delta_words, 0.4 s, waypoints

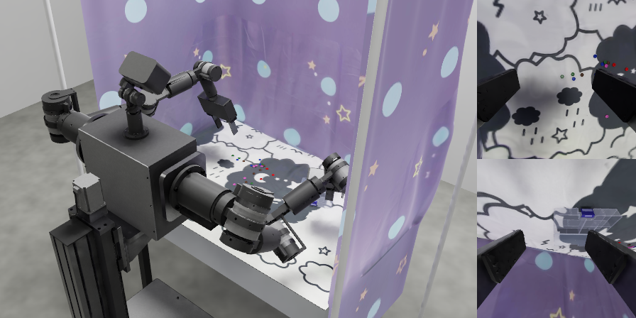R 327 1166 1498, 16 82 55, -96 1 27, 71. L -47 1135 1885, 31 94 14, 68 -12 -72, 86. Camera 1260, 0 56 83, 100 0 0

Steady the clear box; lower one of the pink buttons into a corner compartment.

R left 2 down 1 tipaway 0 close 1 L left 6 down 48 away 7 tipaway 8 ccw 4 tipleft 8
